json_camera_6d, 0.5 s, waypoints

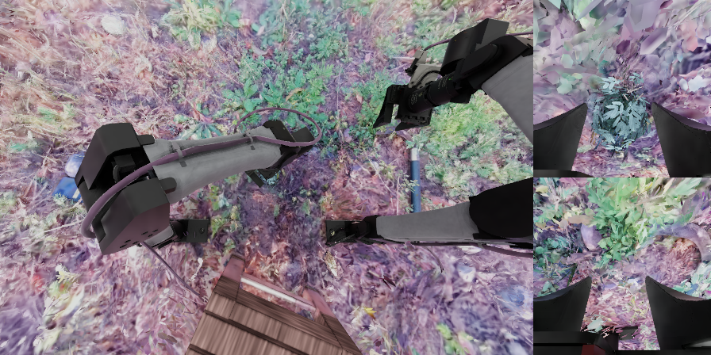R 396 -172 488, 2 -9 100, 99 11 -1, 73. L 1 -24 541, -24 0 97, 71 -68 18, 86. Camera 550, 1 -20 -98
{"right": {"position": [0.396, -0.172, 0.488], "rotation": [0.105, -0.991, -0.088, 0.994, 0.107, -0.011], "gripper": 0.073}, "left": {"position": [0.001, -0.024, 0.541], "rotation": [-0.660, -0.733, -0.162, 0.712, -0.680, 0.175], "gripper": 0.086}}

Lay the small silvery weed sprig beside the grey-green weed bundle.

{"right": {"position": [0.396, -0.172, 0.488], "rotation": [0.107, -0.990, -0.089, 0.994, 0.108, -0.012], "gripper": 0.072}, "left": {"position": [0.002, -0.050, 0.465], "rotation": [-0.604, -0.781, -0.160, 0.766, -0.624, 0.154], "gripper": 0.087}}
